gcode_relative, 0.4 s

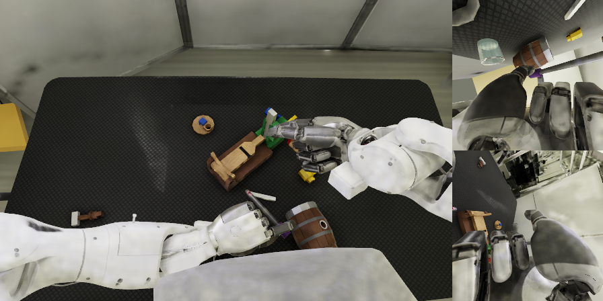R 452 -33 271, 6 97 -22, -46 23 86, 32, tips -42 -77 199, -38 -114 199, -18 -77 99, 1 -78 93, 19 -85 82. L 310 -67 97, 26 -70 -67, 48 -51 72, 16, tips -43 86 193, -43 110 195, -21 74 101, -1 77 95, 18 83 84. Camera 176 52 786, 42 0 -91, 1 -100 0

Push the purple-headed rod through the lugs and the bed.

T1 G91 G1 X0.0 Y0.0 Z0.0 A0.0 B0.0 C0.0 S34.5
T2 G91 G1 X25.7 Y20.2 Z-37.5 A0.0 B0.0 C0.0 S0.0
